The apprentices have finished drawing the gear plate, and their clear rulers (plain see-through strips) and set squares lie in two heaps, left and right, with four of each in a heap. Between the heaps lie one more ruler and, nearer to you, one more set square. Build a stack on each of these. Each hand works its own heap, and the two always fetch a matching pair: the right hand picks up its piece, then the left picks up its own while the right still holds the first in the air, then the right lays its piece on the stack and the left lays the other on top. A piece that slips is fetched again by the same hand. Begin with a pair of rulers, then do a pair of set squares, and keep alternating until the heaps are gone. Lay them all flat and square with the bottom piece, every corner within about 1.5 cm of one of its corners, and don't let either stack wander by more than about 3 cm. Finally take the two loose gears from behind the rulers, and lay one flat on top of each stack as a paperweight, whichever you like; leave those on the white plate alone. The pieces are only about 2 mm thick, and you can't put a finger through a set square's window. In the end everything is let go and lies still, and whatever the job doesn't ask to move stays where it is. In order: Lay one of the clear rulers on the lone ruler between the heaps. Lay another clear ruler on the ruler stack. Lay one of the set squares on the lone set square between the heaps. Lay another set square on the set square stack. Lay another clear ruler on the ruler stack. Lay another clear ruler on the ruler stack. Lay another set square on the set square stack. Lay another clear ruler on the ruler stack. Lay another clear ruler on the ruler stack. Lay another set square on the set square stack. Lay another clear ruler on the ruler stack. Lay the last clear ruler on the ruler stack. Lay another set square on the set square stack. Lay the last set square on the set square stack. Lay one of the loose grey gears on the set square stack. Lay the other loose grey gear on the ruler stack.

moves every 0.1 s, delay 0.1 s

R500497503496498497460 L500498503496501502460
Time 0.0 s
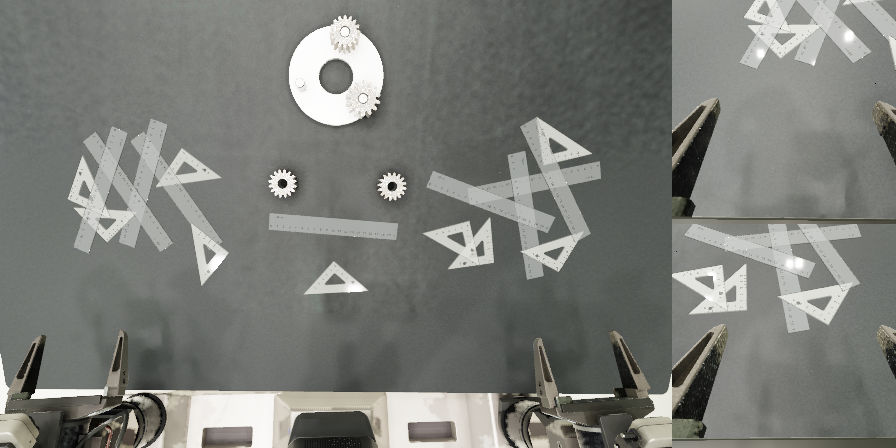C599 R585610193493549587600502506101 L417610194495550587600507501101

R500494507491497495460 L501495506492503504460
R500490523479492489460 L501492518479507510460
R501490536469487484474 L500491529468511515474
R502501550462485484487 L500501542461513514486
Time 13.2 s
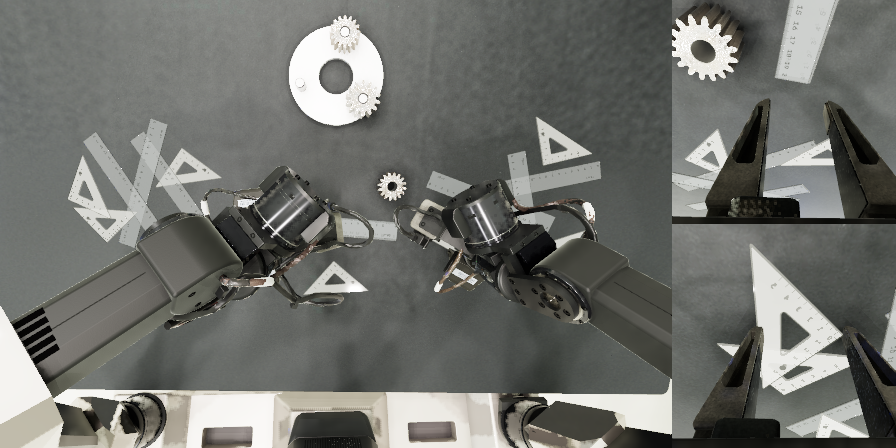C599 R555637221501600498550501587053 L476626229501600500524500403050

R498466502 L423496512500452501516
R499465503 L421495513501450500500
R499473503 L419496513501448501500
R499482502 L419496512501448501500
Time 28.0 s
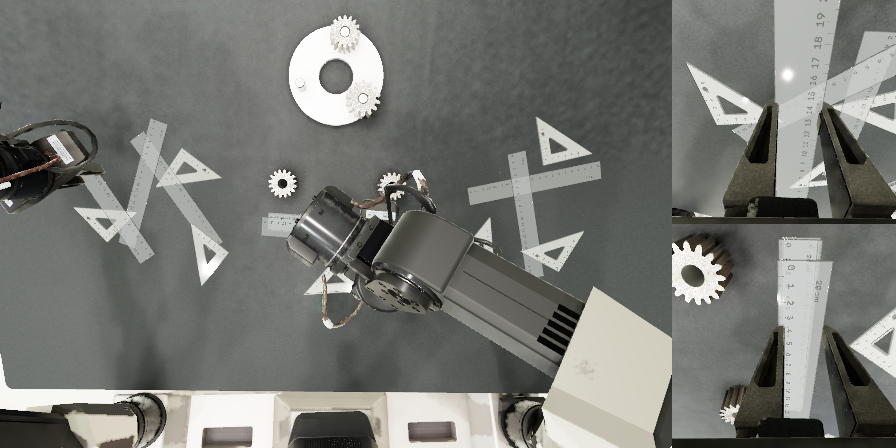C599 R518625225506600502491502400027 L418624248500600499584501554027

R500503499
R500503499
R500502500
hold
hold
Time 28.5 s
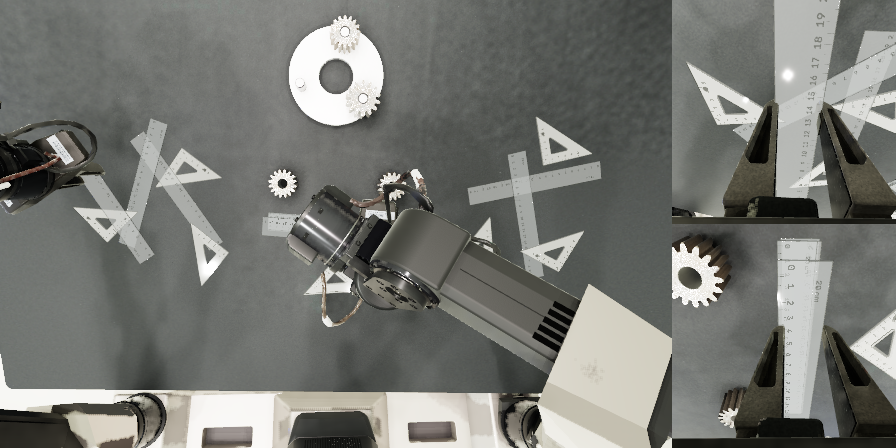C599 R518626224506600501491502400027 L418624248500600499584500554027

hold
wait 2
R500505500
R500510500 L500499501
R501516499
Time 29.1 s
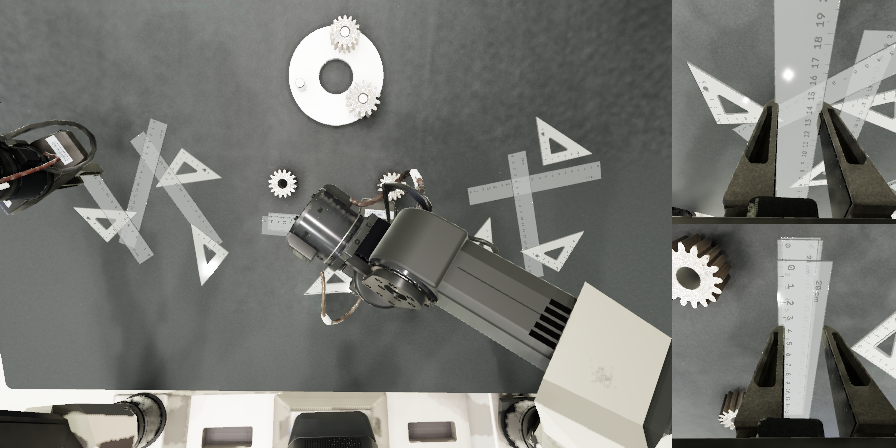C599 R517627225506600501490502401027 L418623248500600499584500554027

R501520499
R501517499
R502513499
R501508499
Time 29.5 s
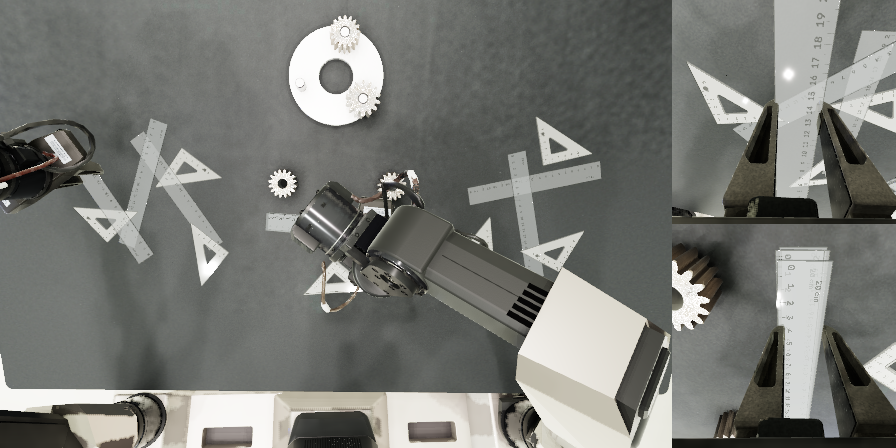C599 R517634225506600501490502401027 L418623249500600500584500554027

R501505499
R500502499500499500514 L502500499500502501490
R500501499500499500512 L504500499501503501490
R501500499500499500508 L516500496501511501490
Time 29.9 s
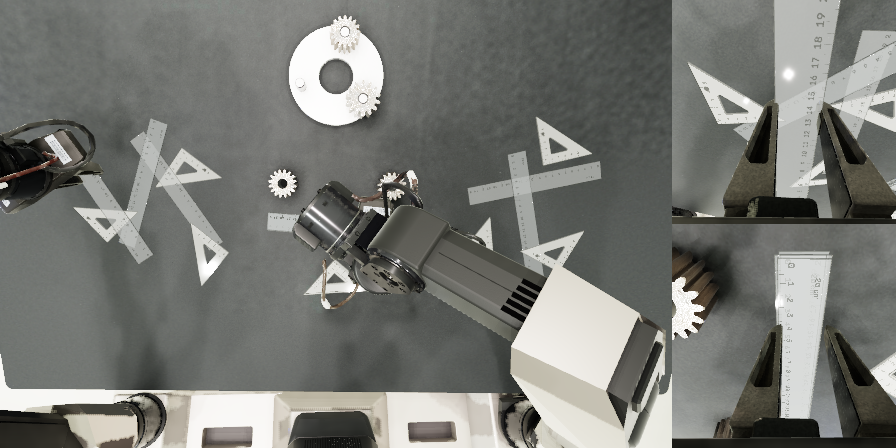C599 R518635225506600501490502401038 L418623248500600500585500553027

L528500493500518501490
R500491500 L548499489500529501490
R500482500 L560500486501538501490
R502476501 L573499482501545500490
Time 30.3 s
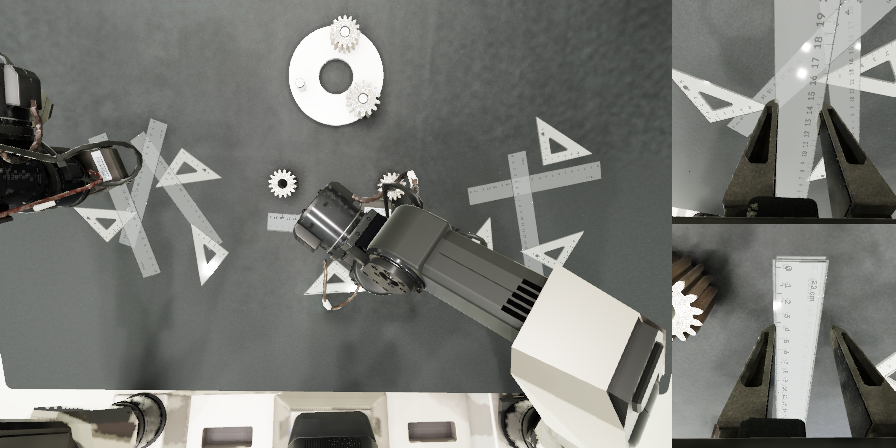C599 R518634224507600500491501400038 L434623245497600501599503517027

R505473500 L578499481501548501490
R521477498501497502500 L582500480501550500490
R536483496501494502500 L583502480501551500490
R557488493500493502529 L582502479501550500490
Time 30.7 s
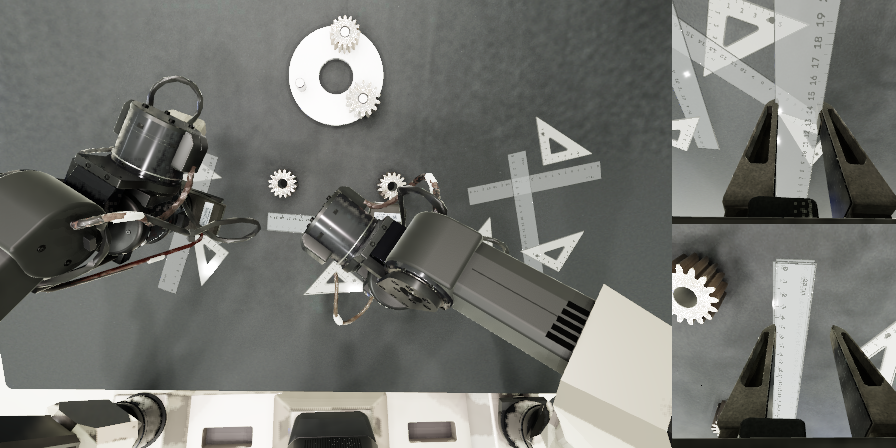C599 R525627223506600501497501400038 L463622238497600506586506449027

R570492492500492502529 L582502479501549500490
R578493491501492502517 L581505479502549500490
R578493490502492502500 L580508479502548500490
R579494489502493502500 L571510481502542499490
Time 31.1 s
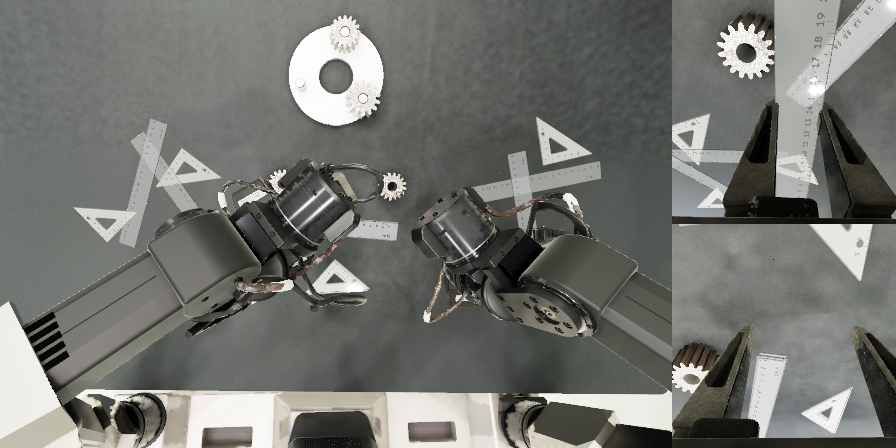C599 R549626220504600499511499401067 L490622232502600509540508409027

R578495488501493502500 L562511483503536497490
R575498489501494501500 L543511488504524497490
R571502490502494500500 L528510492503515497490
R556505492501496499500 L514506496502507499490
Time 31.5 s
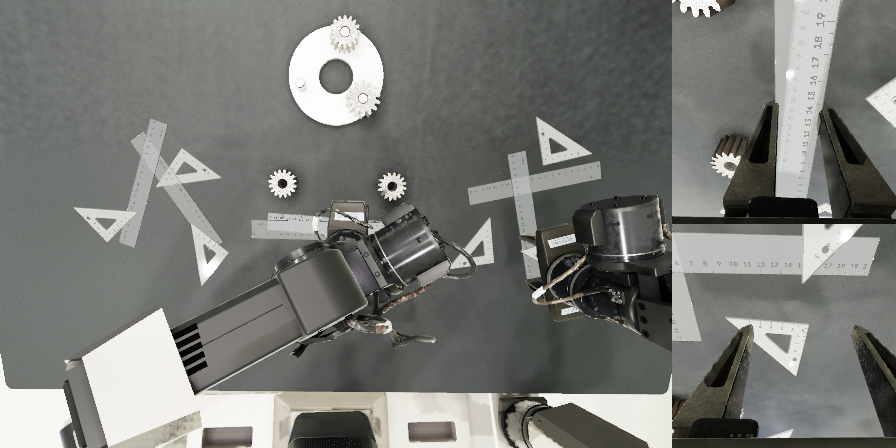C599 R578626215500600499526499404067 L511626226510599510496511401027

R542506493500499499500 L505503498
R522505496 L502501499
R511504497
R502502499
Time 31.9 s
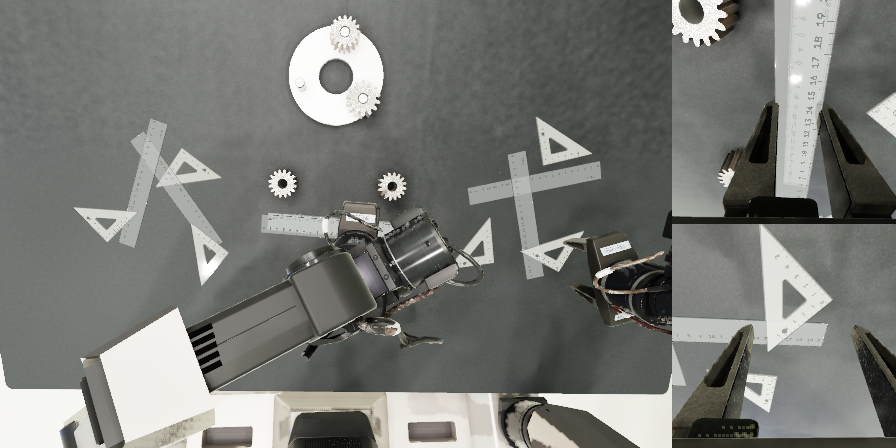C599 R593628213500600500529500404067 L514626226511599511493512401027

hold
hold
hold
hold
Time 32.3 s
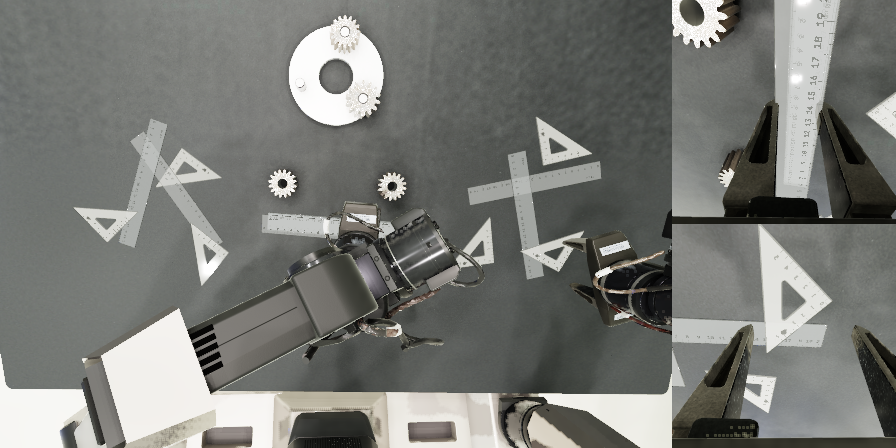C599 R593628213500600499529499404067 L514626226511599512493512401027

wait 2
L500504500
R500500499500499500500 L499509500499501501490
L499515500498501503490
L499519500497500504490
R499505500 L499519500497500503490
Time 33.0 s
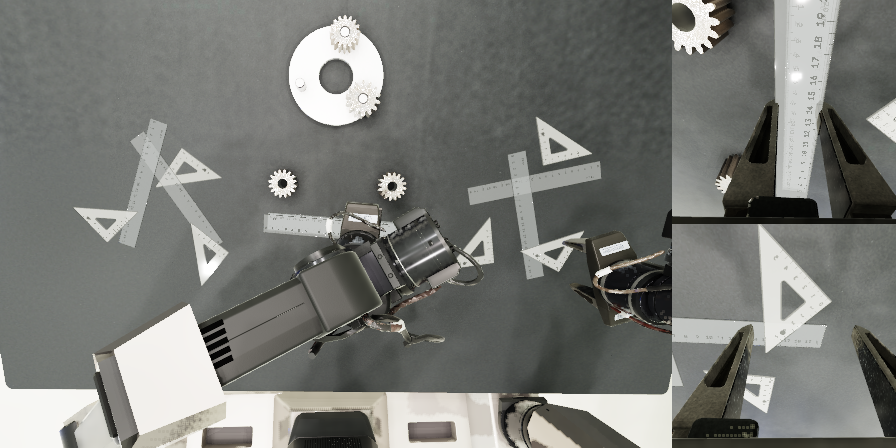C599 R593628213500600499530499405067 L514629226509599511492511401027

R499510500 L499515500
R500519499 L500509500
R500525499 L500505500
R499523498 L499503500499500500514
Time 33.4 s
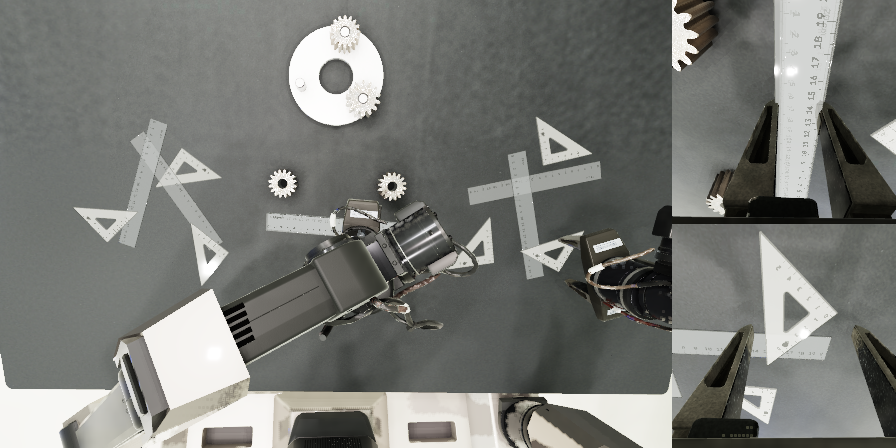C599 R593634213500600501529501404067 L514634226507599509492509401027

R498518497 L499502500499500500512
R499510498 L499501501500500500507
R500506499 L500500501
R500505499500500500473 L499492500
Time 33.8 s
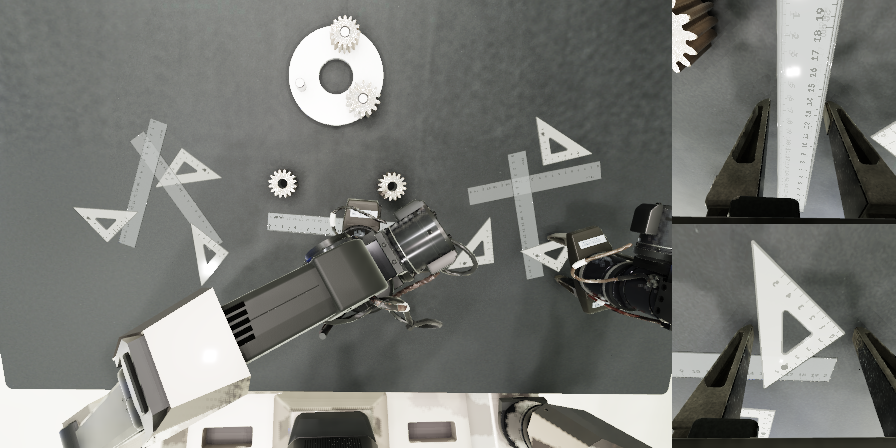C599 R593638213500600500529500404067 L514634226507599509492509401037

R500505499500500500473 L500485500501500498500
R500504499499500500485 L500479501502499496500
R500504498499500500488 L498474501503497496500
R500499498499500500488 L490479501501490499500
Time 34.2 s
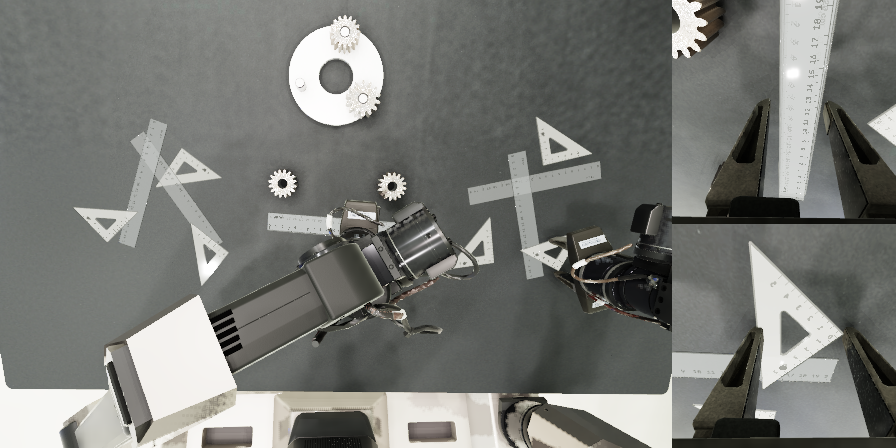C599 R593638213500600501529501404053 L513629226509599510494511401037

R500495498499500500488 L482485500498484501500
R500483499 L467492501497473502530
R500472501 L455497502497463503530
R500466504 L441496503498454502516
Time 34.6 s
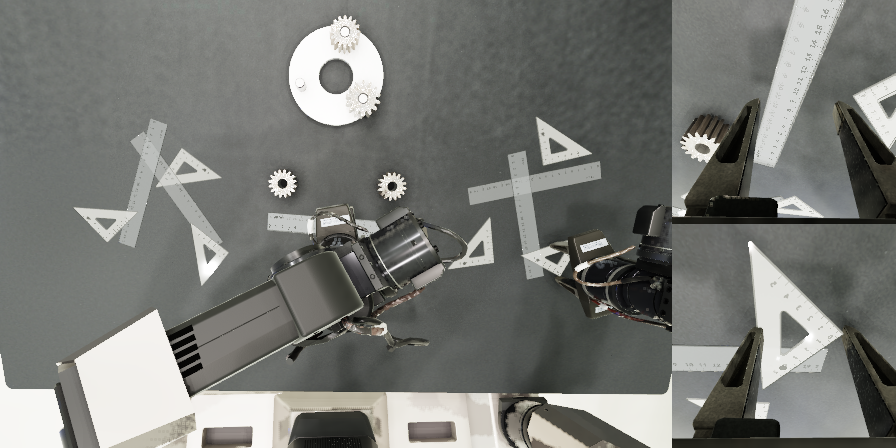C599 R593634212499600497529497404053 L502626225503600508532507405065

R500465504 L435495504499448501500
R500474504 L429494503499444500500
R501482504 L428494503499443499500
R500491502 L427495502499443499500
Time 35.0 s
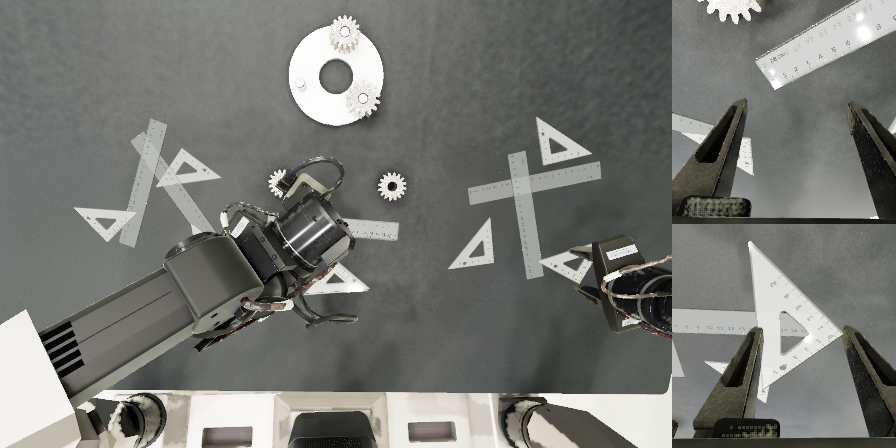C599 R593625212500600498529499404053 L480626226497600506585506448066

R500495501 L427495502500442499500
R500497501 L426496502500441498500
R500498501 L427496502500441498500
R500498501 L426496502501441499500
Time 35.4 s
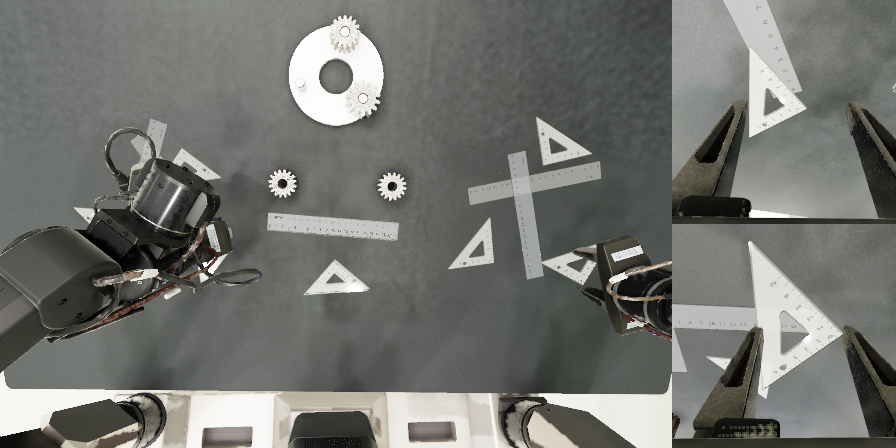C599 R593623212500600499529499404053 L449625226497600499592503539066

R500498501 L427497502501442500500
L432499501501446500500
L437502501502450500500
L450505500501460501500
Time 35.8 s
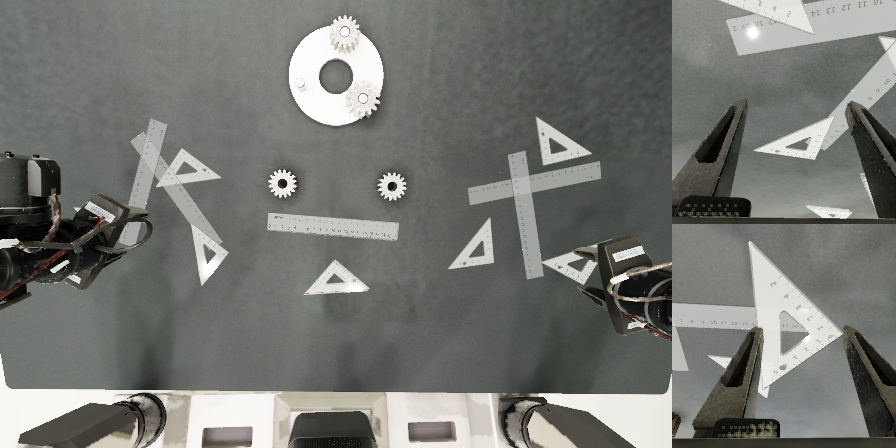C599 R593623213500600499529499404053 L427625227500600499546501589066

L460508499500469501500
L477508500500481500500
L485508499500489501500
L495505499500496500500
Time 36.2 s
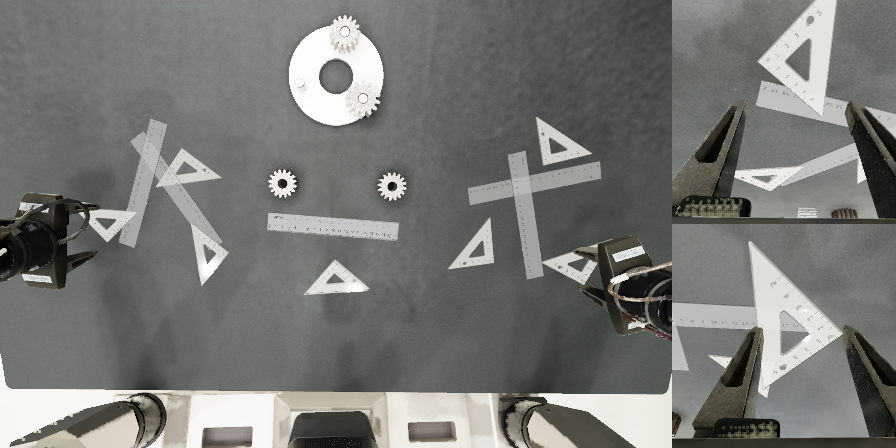C599 R593623213500600499529499404053 L413627227499600500510500600066

L498502499
hold
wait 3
R498500500500498500490 L499506499
R497500500500497500490 L499511499
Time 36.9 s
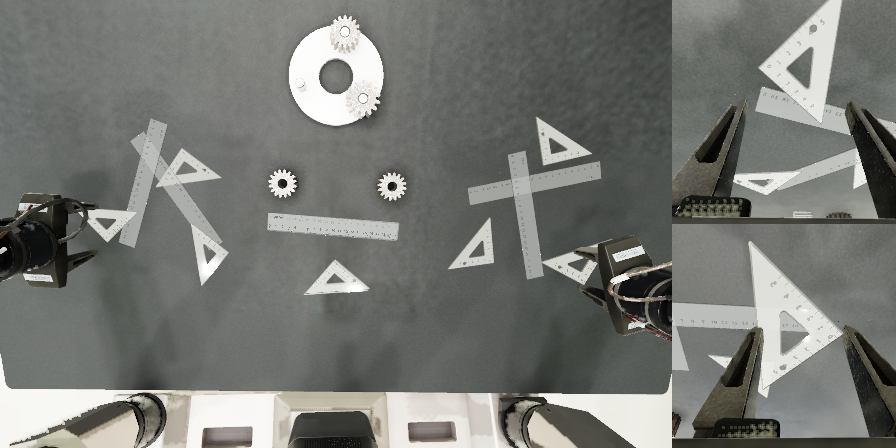C599 R593623213500600499530499404053 L412629227499600500508500600066

R488500499500489500490 L500519498
R479501498500481500490 L501525498
R463500497500468500490 L501522498
R453501495500458499490 L501518497
